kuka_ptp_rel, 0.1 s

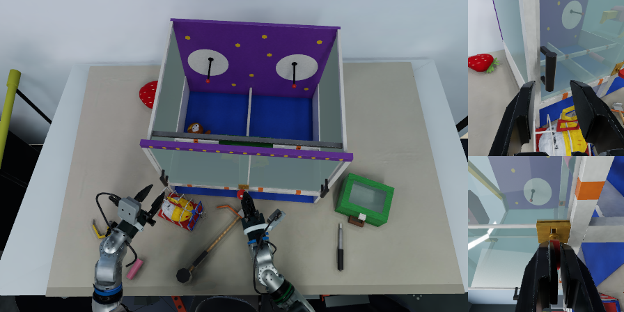R joints -19 -10 39 -18 95 -29 -17, 345 -34 114, 97 23 -1, -1 -1 -100, 8. L joints -4 57 35 -24 -54 42 -24, 339 202 192, 85 -51 -15, -51 -86 2, 36. Camera 75 -10 1044, 39 1 -92, -2 -100 -1

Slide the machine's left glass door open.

R: PTP_REL {A1 1.35, A2 -0.29, A3 0.61, A4 -1.39, A5 -0.96, A6 -0.27, A7 -0.21}
R: GRIP(0.0)
L: PTP_REL {A1 -2.02, A2 -0.15, A3 -2.41, A4 1.14, A5 0.85, A6 -0.45, A7 0.66}
L: GRIP(35.8)
